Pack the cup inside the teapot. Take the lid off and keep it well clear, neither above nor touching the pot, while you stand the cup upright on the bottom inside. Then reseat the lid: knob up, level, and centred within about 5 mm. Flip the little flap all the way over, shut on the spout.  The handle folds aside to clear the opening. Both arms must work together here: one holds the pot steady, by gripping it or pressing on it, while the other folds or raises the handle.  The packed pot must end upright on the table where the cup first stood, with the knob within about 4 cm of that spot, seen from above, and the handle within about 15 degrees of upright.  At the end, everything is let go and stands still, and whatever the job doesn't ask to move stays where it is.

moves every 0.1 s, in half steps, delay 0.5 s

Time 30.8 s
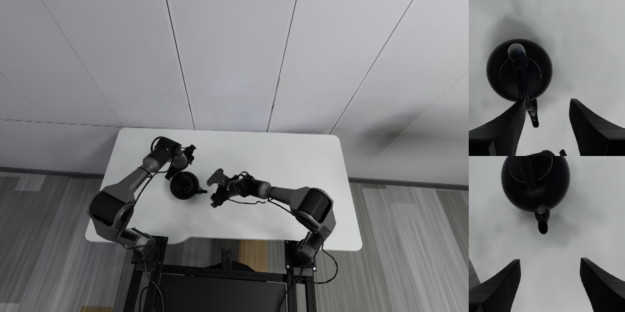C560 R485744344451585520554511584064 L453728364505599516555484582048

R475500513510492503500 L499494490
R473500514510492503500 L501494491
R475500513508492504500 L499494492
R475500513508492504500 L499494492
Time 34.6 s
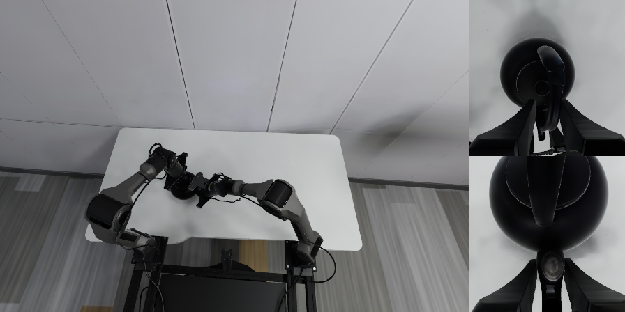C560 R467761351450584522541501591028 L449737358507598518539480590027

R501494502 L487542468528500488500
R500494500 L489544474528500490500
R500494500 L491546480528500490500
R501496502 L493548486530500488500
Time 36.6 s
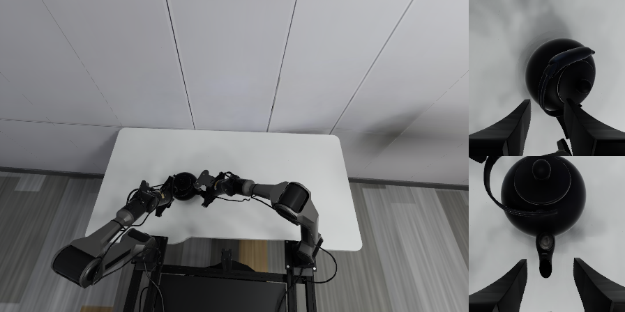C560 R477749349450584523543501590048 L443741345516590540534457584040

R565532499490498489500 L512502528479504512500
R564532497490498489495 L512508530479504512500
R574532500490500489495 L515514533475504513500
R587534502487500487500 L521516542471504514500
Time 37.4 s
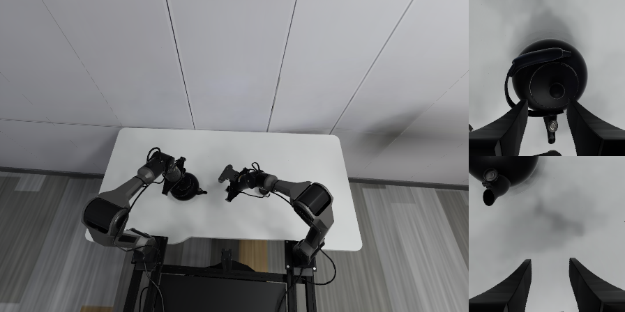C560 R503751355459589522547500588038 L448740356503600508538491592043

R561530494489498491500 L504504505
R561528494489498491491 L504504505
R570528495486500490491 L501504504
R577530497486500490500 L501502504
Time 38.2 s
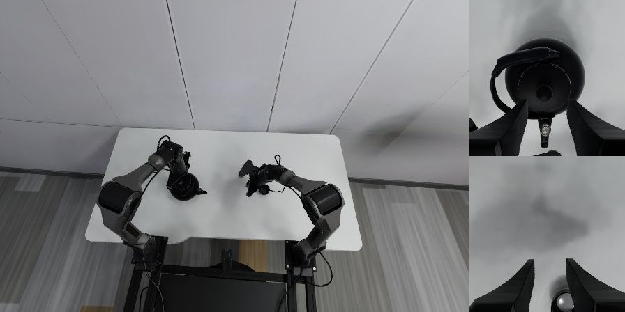C560 R525753361466592521550499587030 L450741360499600500539501592043

R536526488489496493500
R531526485489496493500
R526524485488496496500
R522524484488496496500
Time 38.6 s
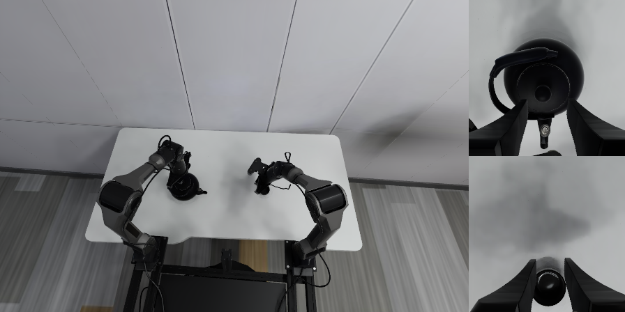C560 R535754364469593520551499586030 L450741360498600500540501592043

R520524485488496496500
R520524485488496496500
R518524485488496496500
R514524485489496498500
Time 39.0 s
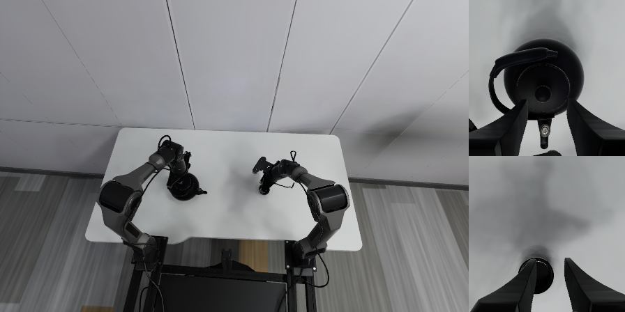C560 R540755365470593520552498585030 L450741360498600500540501592043

R507524485489496498500
R503524484489496498500
R500522483489496498500
R500524483489496498500
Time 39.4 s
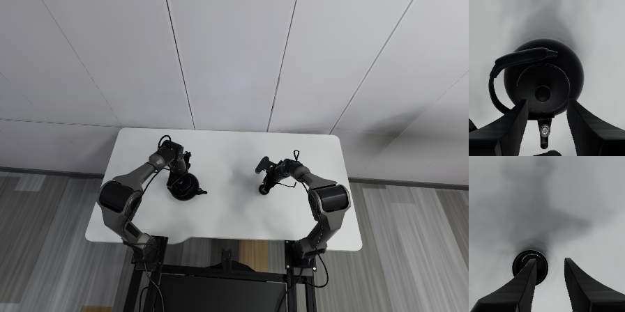C560 R543755365471594520553498585030 L450741360498600500540501592043

R500524481489496498500
R501518485491496499500
R501512489494498500500
R500506494
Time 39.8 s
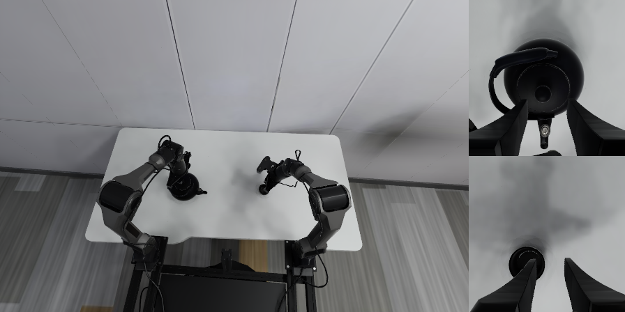C560 R544755366472594520552498585030 L450741360498600500540501592043

R501504497
hold
hold
hold
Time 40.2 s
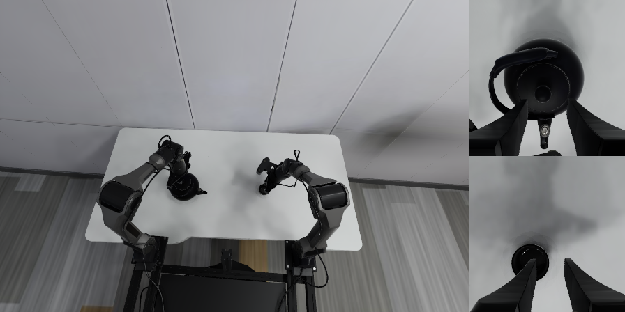C560 R544757364472595515551501586030 L450741360498600500540501592043

hold
R499520498500500500493 L497516499497500499500
R499538498499500498493 L496532495
R499554498499500498494 L494544494497500499491
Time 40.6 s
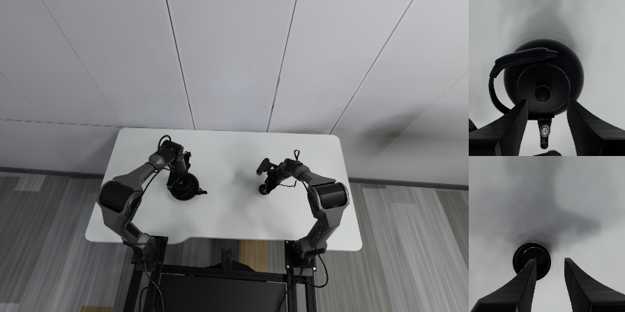C560 R544758364472595514550502586030 L450741360498600500540501592043

R500558500 L493550492497500499491
R499544503 L494542496497498499495
R499532503 L497532497
R499512504504502499479 L497516497499498498474
R499502504504502499479 L497506497497496499474
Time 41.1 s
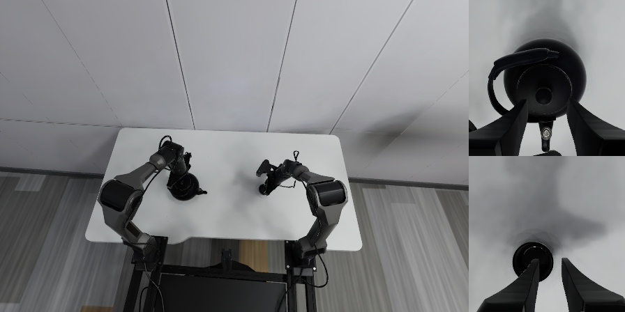C560 R544763362473595512550503587022 L449745359498600499541502591039

R501496502502502499493 L496504495497496499487
R501496502502502499494 L496502495497496499488
R501474502502500499494 L497482497497496499488
R501452502 L497462497
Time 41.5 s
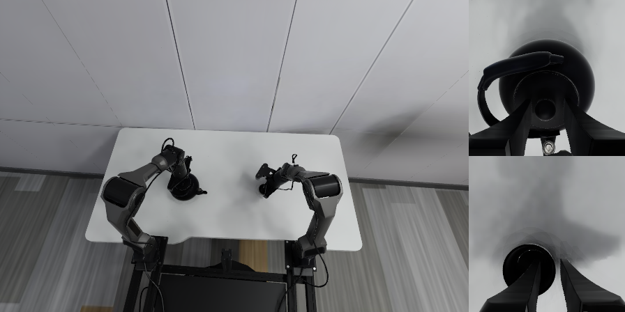C560 R544769362472595513550503586007 L449749359498600498542502591022

R473442503 L499446496
R445442506504502501494 L499434496
R438454504 L499440496
R434456504503502503494 L482452496501508497490
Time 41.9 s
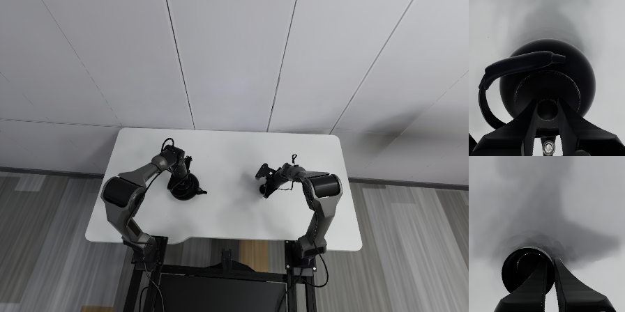C560 R544768363473595513550503586007 L449749359498600498542502591021

R430452505 L465462497501518497490
R434454506504500505494 L461470498501520497490
R432452506506502504494 L445478500501524497490
R428452506506502504494 L430484499501528497490
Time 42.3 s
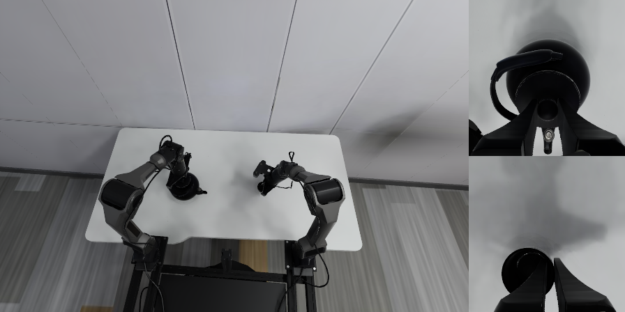C560 R538760363473595514550502586007 L449741359497600497542503591021

R434454504 L431488496501526497490
R432452504 L426492494499528498490
R427452504503502503494 L422494493499528498490
R434458504 L430494492499526498490
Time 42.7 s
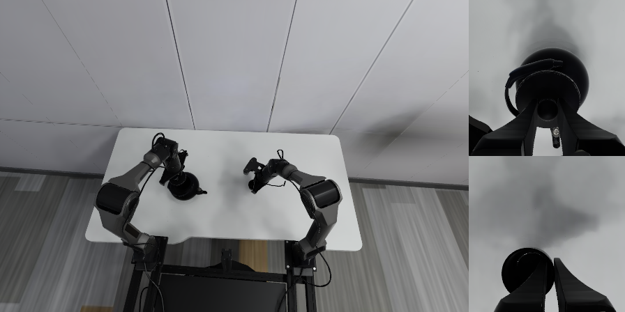C560 R528755363471595513550503587007 L443737360498600498551503586021

R432460504503502503494 L427494491499528498490
R429458503 L423494492499530498490
R436462503503500503494 L432494492501528497490
R431462503 L430492492502528499490
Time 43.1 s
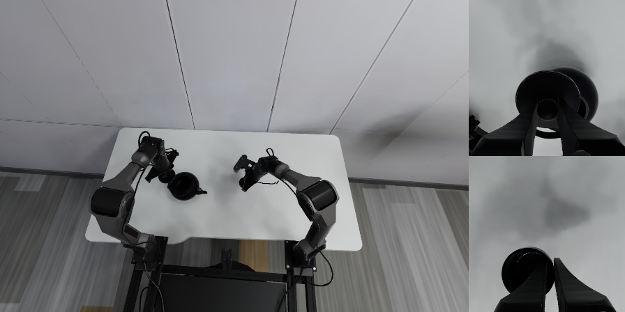C560 R516748363470594515550502587007 L430736361498600498565503576021

R427464502503502503494 L426492494502530499490
R430466501 L433492496501526497490
R429472501503502503494 L430492499501528497490
R422476501 L425492503501530497490
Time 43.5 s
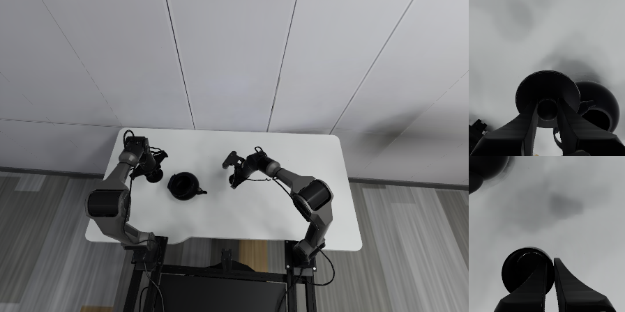C560 R505742364469594516550502587007 L417736361498600498577503564021

R429480503503502503494 L433494502501526497490
R424484501504502505494 L460496499501516497490
R418488503504502505494 L485498499501506497490
R429490501
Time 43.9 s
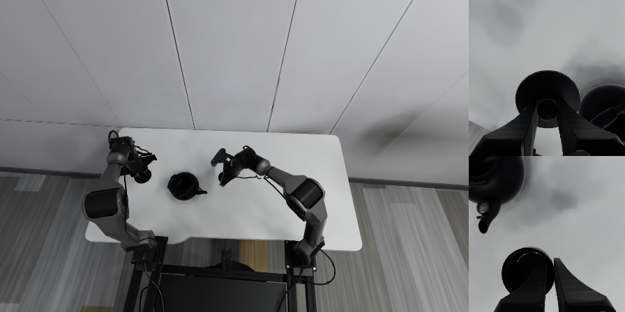C560 R494738364468594516550502587007 L405735360498600499586503551021

R426490500
R420490502504502505494
R430490501504502505494
R428490499504502505494
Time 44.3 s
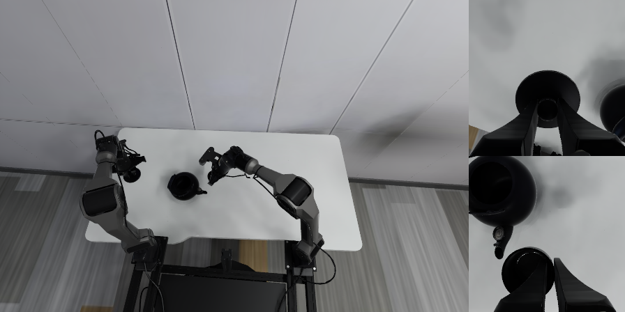C560 R482737364467593517550502587007 L397735360498600499592502540021

R429490501
R430490501
R453490499
R461488498503500503494
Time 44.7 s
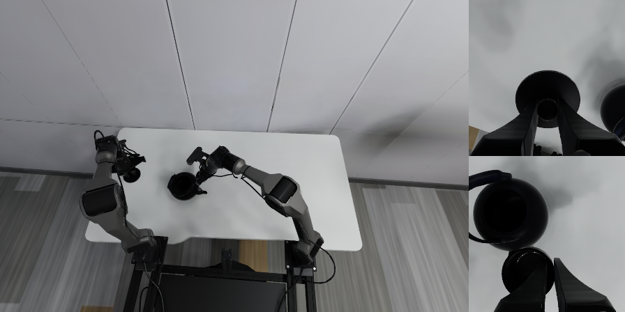C560 R470738365466593517550502587007 L397735360499600499592502540021

R464486500506500504494
R463486502506502504494
R466486499
R470486500
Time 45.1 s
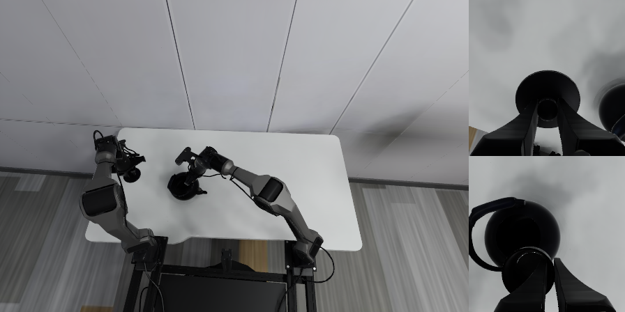C560 R460739365466592518550502586007 L397735360499600499591501541021

R474486498
R474486498
R476486498
R476486498
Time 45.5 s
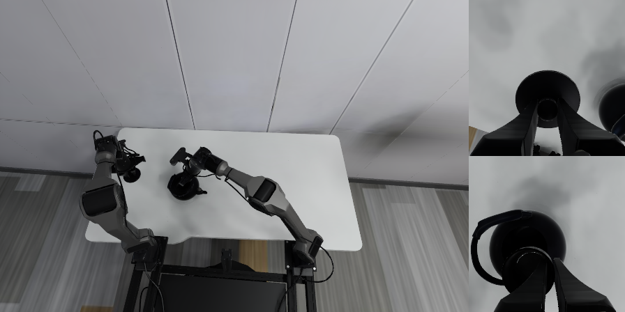C560 R455739365466592519550501587007 L397735360499600499591501541021

R483486500
R489486499
R491484499
R493484498
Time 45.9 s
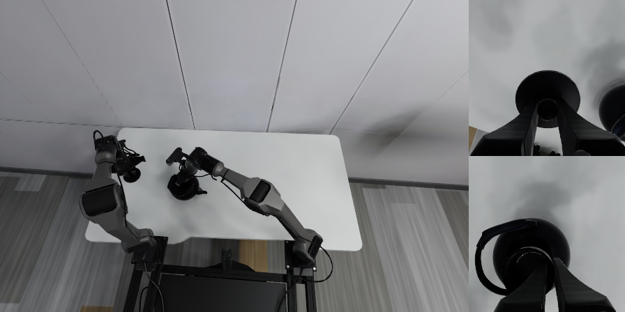C560 R452740365466592519550501586007 L397735360499600499591501541021

R493484498504500505494
R493484498504500505494
R492484501504500505494
R492482503504500505494
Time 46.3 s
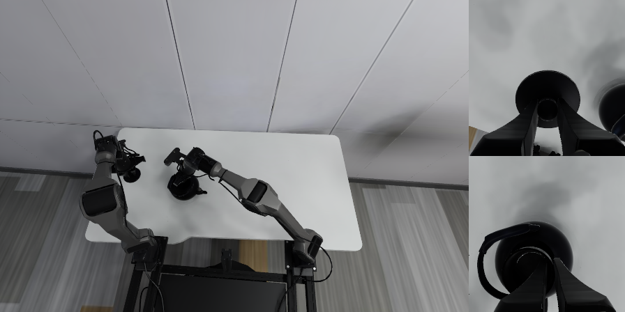C560 R451740365466592518550501586007 L397735360499600499591501541021

R494486502
R495488504
R497494503
hold
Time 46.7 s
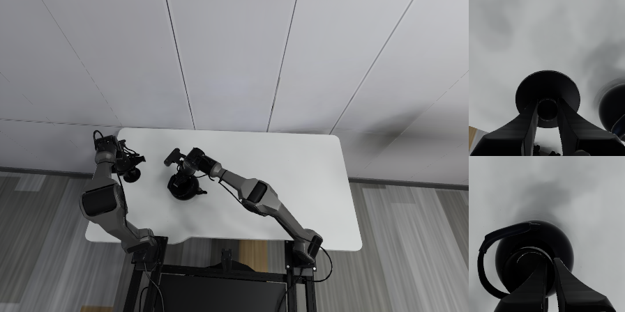C560 R451740365466592519550501587007 L397735360499600499591501541021

hold
hold
hold
R502518493497500497494
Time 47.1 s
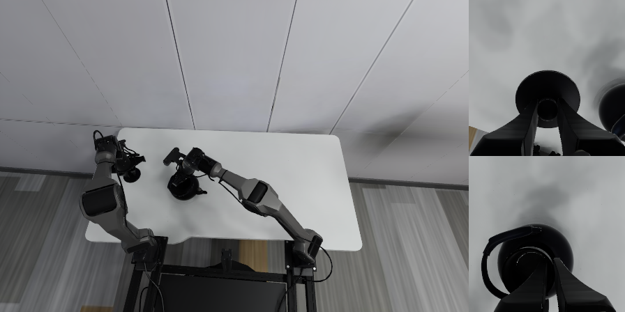C560 R450738365465591520550501587007 L397735360499600499591501541021

R504538488496500493494
R506550487495500491494
R504558488494500489494
R504562492494500489494
R504566494494500489494
R501564496495500491494
R497560497496500493494
R490558497496500493494
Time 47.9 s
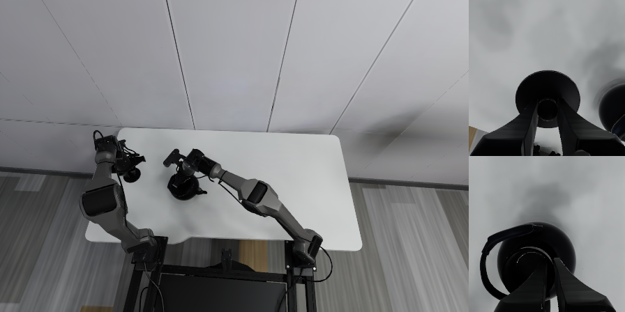C560 R450742364466592519550501587007 L397735360499600499591501541021

R484554497
R481548494
R482548489
R485546488
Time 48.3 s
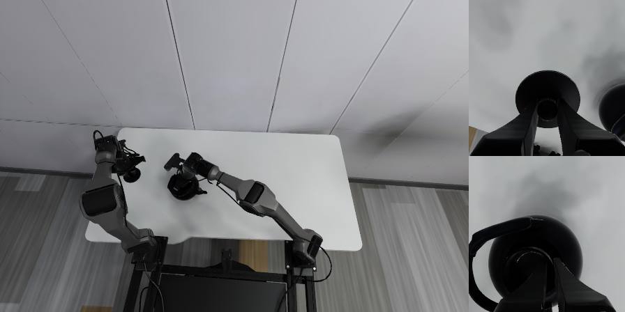C560 R450750363470594517550501586007 L397735360499600499591501541021

R491544486497500497494
R498540488
R500536494
R501526496
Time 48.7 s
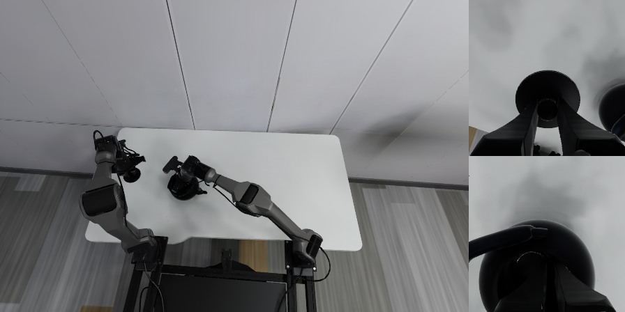C560 R446757364470594517550501587007 L397735360499600499591501541021

R504520494
R504514494499500496514
R504512494499500496507
R504508494
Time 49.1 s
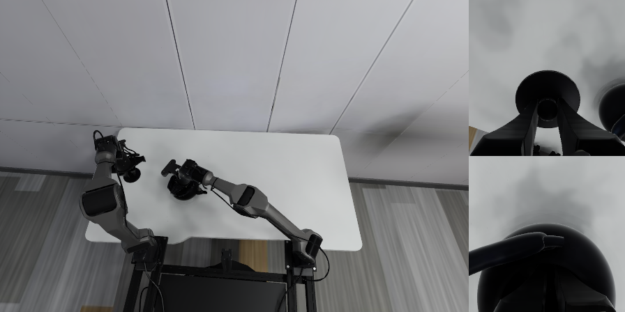C560 R444760362470594517550501587007 L397735360499600499591501541021

R505506496
R512488492
R519468487496500495500
R526432483499500496500
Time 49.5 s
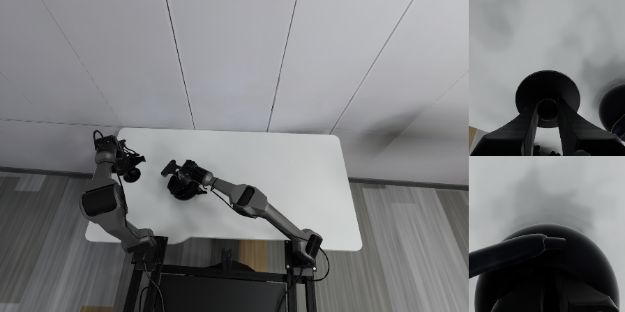C560 R444761362470594517550501587015 L397735360499600499591501541021

R528404478500500500500
R550408466504500507500
R547444469504500505500
R562458464506500511500
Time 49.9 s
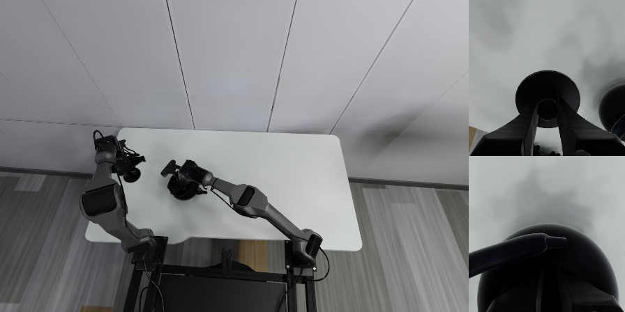C560 R444759362470594517550501587014 L397735360499600499591501541021

R542482475504500507500
R525496485
R507504496
R505512496
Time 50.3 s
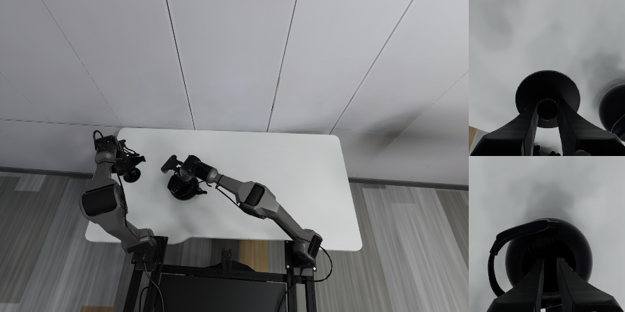C560 R450742358466592519550501587014 L397735360499600499591501541021

R505514496
R503510497
R503508497
R501506497
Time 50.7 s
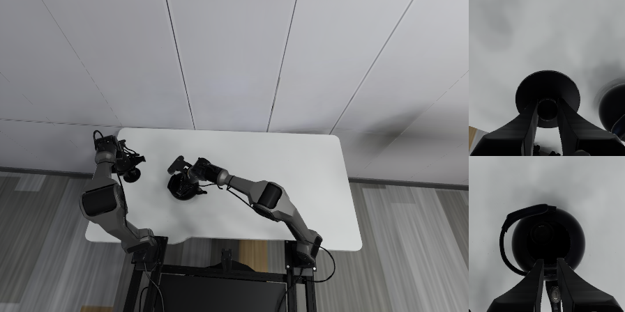C560 R455738356462590522550501586014 L397735360499600499591501541021

hold
hold
hold
R528502488500500500506 L529502498500512500490
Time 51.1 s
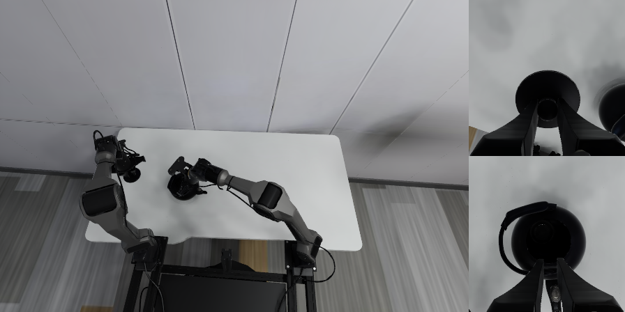C560 R455739355463590521550500586014 L397735360499600499591501541021

R555502477501500502506 L558504497500522500490
R565500473 L573506496498528501490
R568492477502500506508 L580508494498530501490
R572492475502500506508 L582508493500530500490
R569494479 L576508493500530500490
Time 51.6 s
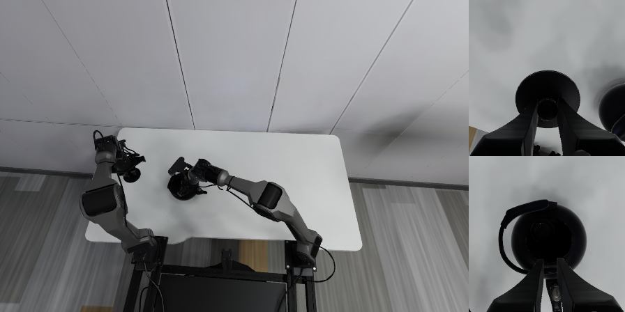C560 R456740354463591521550500587016 L397735360499600499592501540021

R570494476501498504508 L576508495501530502490
R574494475501498504508 L580508498501530502490
R569496474 L575508497503528501490
R569496474502500506508 L575508496503528501490
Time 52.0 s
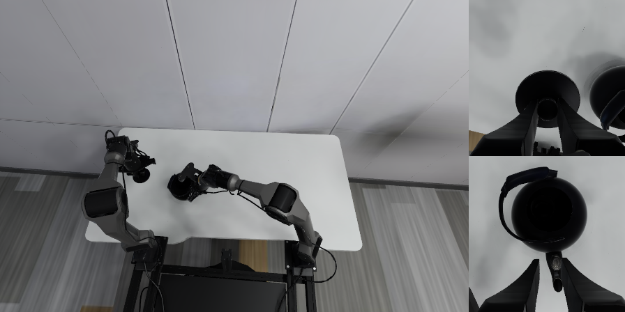C560 R468740348463590521550501587026 L410735360500600497597501524021

R571498473502500506508 L578510494501530502490
R567498475 L575510496501528502490
R569498474501500504508 L575510496501528502490
R569498474501500504507 L574512500501528502490
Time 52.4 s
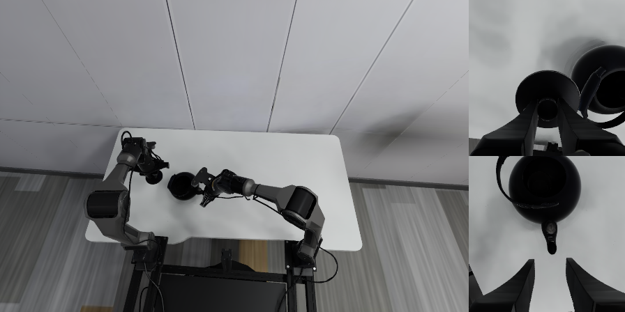C560 R481740343462590521549500587033 L423736359499600497600501507021

R567498475 L570512501501526502490
R545498484 L548508505503518501490
R536498488501500504508 L529512505503510501490
R532498489501500504508 L517516507
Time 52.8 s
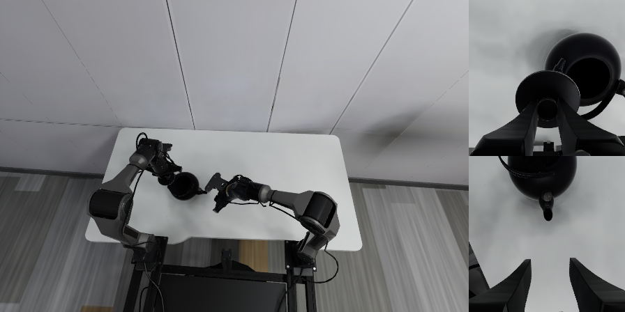C560 R493739338460589522549501587044 L436737358499600497600500490021

R532498489 L515518506
R528498490 L512516504503504501490
R523498494 L510516503
R520500495 L509516501
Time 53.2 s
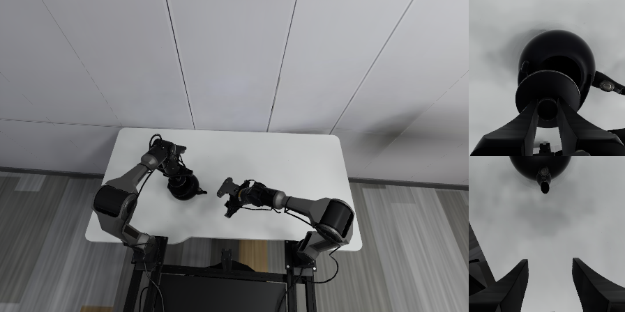C560 R502739334459588522549501587051 L445738358499600497598500479021

R520500495 L506516500
R519500494 L506516498
R517500494 L505518496
R514500497 L503516497499504503490
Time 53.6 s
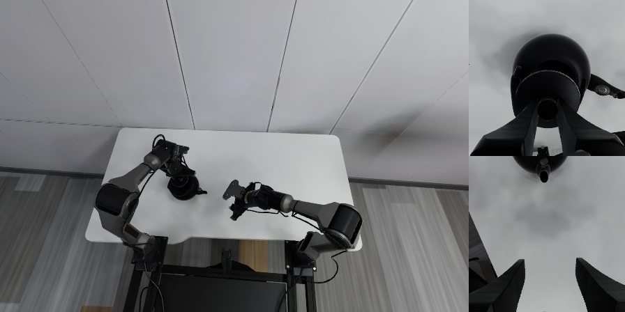C560 R507739332458588523548500588054 L447739359499600498597500478021

R508500499 L501514497
R504498501 L501512496
L501510497
L499510498
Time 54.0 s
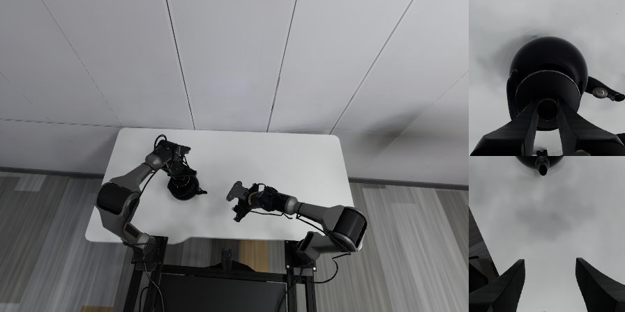C560 R510739331458588523548500588054 L448740359500600499597500477021

L499510498
L499510498
L499506498
hold
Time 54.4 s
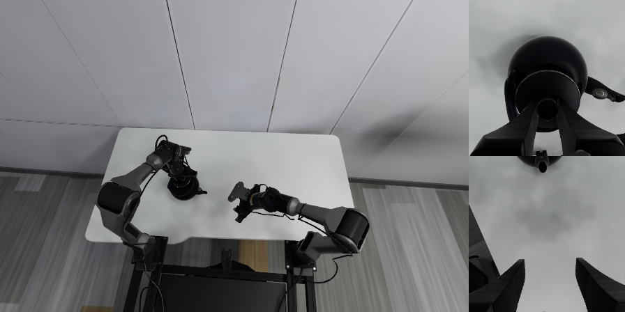C560 R510739331458588523548501588054 L449741359499600498597500477021

hold
hold
L500510500
L500518500
L501524502
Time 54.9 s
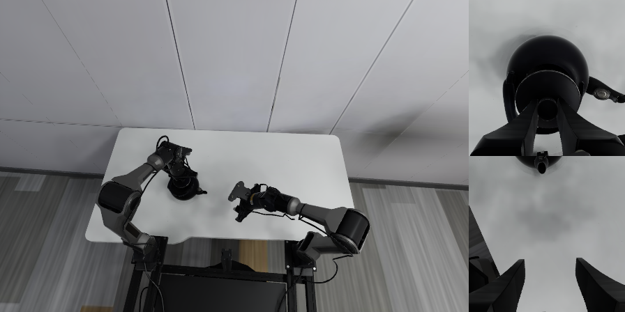C560 R510739331457588523549501587054 L449742358498600498597501476021

L501526504
L501526504
L501526504
L501524502
L501522502
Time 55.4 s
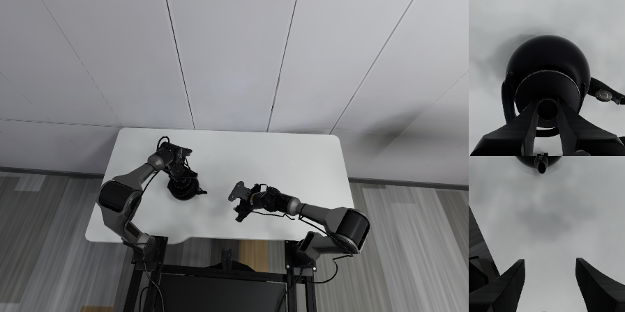C560 R510739331457588523549501587054 L449745358498600498597501476021

L501514502
L501514502
L501512502
L501510502
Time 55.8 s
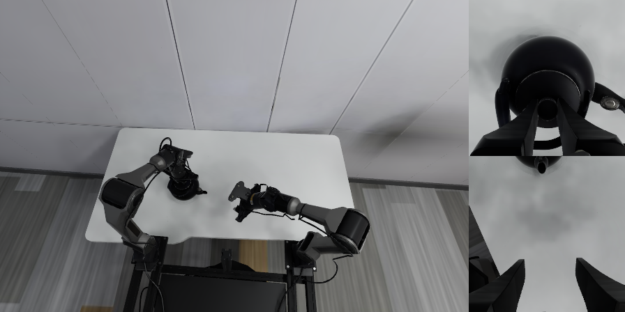C560 R510739331457588523549501587054 L449749359498600498597501476021

L500508500500498500525
L500504500500498500525
L500500500500500500517
L499498498
L499478498498500501507
L499458498498500501506
